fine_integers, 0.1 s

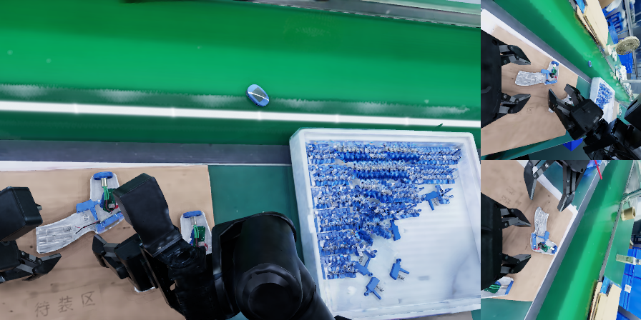R 317 97 70, 49 29 -82, 50 -86 0, 63. L 314 207 76, 25 -66 -71, -94 -35 0, 66. Camera 163 196 856, 30 -33 -89, -10 -94 32
31703,9678,7031,-27570,-7416,-8664,6291,31373,20733,7622,21054,-14607,8667,6582

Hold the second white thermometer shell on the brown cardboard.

31834,9549,7004,-27579,-7492,-8765,6398,31395,20706,7648,21054,-14607,8667,6634
